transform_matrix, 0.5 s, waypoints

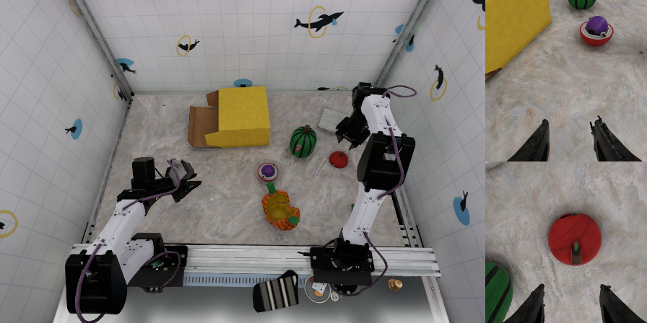R 393 -359 111, -1 1 -100, -69 -72 0, 41. L 233 181 131, 46 -73 -50, -84 -54 1, 32. Camera -165 -14 946, 50 4 -87, 2 -100 -3
right matrix: 0.724 -0.689 -0.011 0.393 -0.689 -0.725 0.013 -0.359 -0.017 -0.002 -1.000 0.111; gripper: 0.041
left matrix: 0.274 -0.843 0.463 0.233 -0.414 -0.538 -0.734 0.181 0.868 0.009 -0.496 0.131; gripper: 0.032

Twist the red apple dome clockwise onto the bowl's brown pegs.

right matrix: 0.754 -0.657 0.009 0.394 -0.657 -0.754 0.003 -0.363 0.005 -0.009 -1.000 0.094
left matrix: 0.245 -0.856 0.455 0.245 -0.368 -0.516 -0.774 0.137 0.897 0.022 -0.441 0.110; gripper: 0.046
